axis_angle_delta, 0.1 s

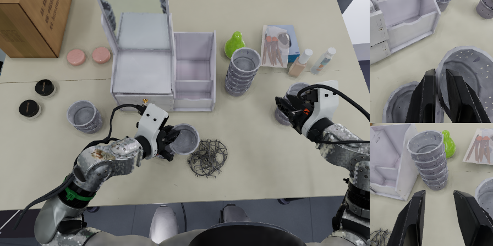R 345 -154 175, 81 39 -44, 32 -92 -23, 29. L 278 95 112, 57 -59 -58, -58 -78 23, 10. Camera 70 62 694, 37 2 -93, 5 -100 0

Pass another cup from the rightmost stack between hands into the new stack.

right position: 2.4 -5.6 -0.6; rotation: 0.08 0.87 -0.49 6.2; gripper: 3.0
left position: -1.6 2.3 -0.4; rotation: 0.03 0.97 -0.25 6.4; gripper: 0.0
